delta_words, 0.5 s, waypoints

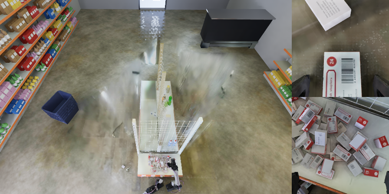R 380 2402 523, -17 87 46, 94 1 34, 90. L 248 2822 311, 30 77 56, 87 2 -49, 65. Camera 2831, 0 79 61, 100 0 0

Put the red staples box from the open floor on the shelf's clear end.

R right 1 tipaway 0 L down 6 near 3 tipnear 1 close 3
